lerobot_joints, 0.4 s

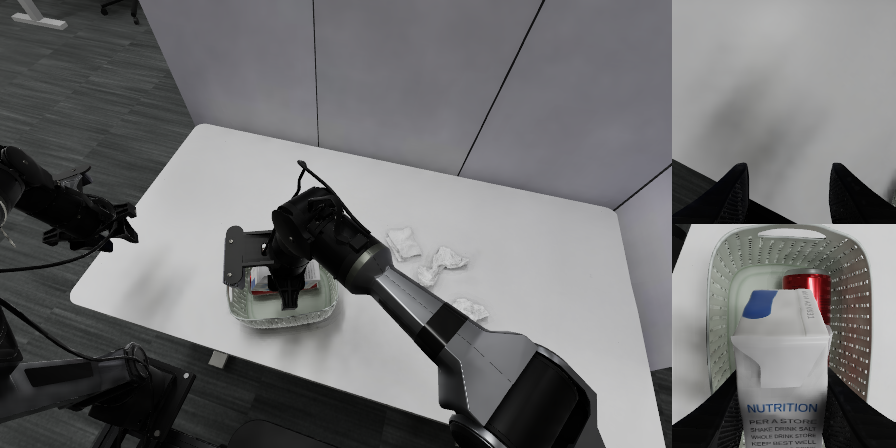R joints 60 116 -106 6 67 -57, 219 121 191, 4 33 -94, 90 39 18, 35. L joints 42 75 -51 -12 66 14, 202 432 170, 15 -7 -99, 58 -80 14, 41. Camera 25 -39 703, 52 16 -84, 29 -96 0
{"right_j1.pos": 60.0, "right_j2.pos": 116.5, "right_j3.pos": -106.2, "right_j4.pos": 5.9, "right_j5.pos": 67.1, "right_j6.pos": -57.1, "right_grip.pos": 35, "left_j1.pos": 42.2, "left_j2.pos": 75.4, "left_j3.pos": -51.5, "left_j4.pos": -12.0, "left_j5.pos": 65.7, "left_j6.pos": 14.0, "left_grip.pos": 41}

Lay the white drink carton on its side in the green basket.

{"right_j1.pos": 60.1, "right_j2.pos": 119.2, "right_j3.pos": -105.7, "right_j4.pos": 5.6, "right_j5.pos": 67.2, "right_j6.pos": -56.8, "right_grip.pos": 25, "left_j1.pos": 42.2, "left_j2.pos": 75.4, "left_j3.pos": -51.5, "left_j4.pos": -12.0, "left_j5.pos": 65.7, "left_j6.pos": 14.0, "left_grip.pos": 40}
